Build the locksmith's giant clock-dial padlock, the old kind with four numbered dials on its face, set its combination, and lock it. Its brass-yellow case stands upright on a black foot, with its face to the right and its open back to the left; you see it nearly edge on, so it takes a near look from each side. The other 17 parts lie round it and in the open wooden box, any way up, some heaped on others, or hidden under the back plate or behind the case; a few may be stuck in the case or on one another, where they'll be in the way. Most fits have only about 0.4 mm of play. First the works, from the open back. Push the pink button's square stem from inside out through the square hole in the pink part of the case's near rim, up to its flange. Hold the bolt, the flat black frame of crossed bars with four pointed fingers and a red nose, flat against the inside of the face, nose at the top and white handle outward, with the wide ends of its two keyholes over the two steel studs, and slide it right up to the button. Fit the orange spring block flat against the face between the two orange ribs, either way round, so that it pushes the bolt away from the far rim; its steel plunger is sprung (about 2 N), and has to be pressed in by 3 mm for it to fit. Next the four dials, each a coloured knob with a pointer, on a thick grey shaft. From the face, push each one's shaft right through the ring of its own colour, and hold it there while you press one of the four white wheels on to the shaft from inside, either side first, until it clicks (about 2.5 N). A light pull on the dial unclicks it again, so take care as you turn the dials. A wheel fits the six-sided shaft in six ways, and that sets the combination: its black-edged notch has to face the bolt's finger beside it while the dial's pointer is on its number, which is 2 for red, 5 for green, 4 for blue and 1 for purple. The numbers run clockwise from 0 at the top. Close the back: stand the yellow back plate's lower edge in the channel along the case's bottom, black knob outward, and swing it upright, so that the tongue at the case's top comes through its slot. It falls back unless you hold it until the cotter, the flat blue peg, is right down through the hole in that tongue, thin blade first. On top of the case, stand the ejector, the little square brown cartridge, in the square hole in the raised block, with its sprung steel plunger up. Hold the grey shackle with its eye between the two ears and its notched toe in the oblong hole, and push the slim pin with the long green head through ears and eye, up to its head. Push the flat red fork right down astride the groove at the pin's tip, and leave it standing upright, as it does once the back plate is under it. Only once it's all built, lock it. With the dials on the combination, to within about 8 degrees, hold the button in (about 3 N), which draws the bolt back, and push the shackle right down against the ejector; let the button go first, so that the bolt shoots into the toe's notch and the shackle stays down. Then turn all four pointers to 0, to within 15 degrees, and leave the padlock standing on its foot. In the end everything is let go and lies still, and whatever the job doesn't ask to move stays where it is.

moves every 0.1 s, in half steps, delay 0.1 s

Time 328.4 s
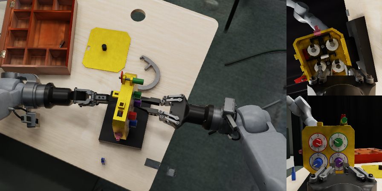C567 R498738341402500520520501598018e585693250 L487738343600498493504597525033e393670295

L508500498
L510500498
L508500498
L510500498
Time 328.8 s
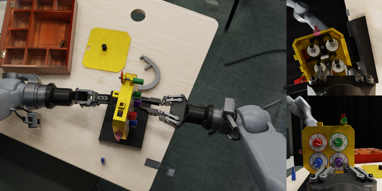C567 R498738341402500520520501598018e585693250 L488738343600498493503597525033e393670295

L514500495
L500500500
L500500500
hold
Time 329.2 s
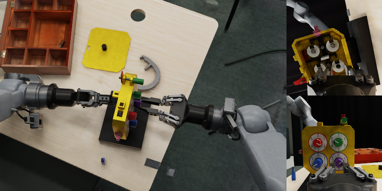C567 R498738341402500520520501598018e585693250 L489738343600498493504597525033e393670295

hold
hold
L506500498
L508500498
L510500498
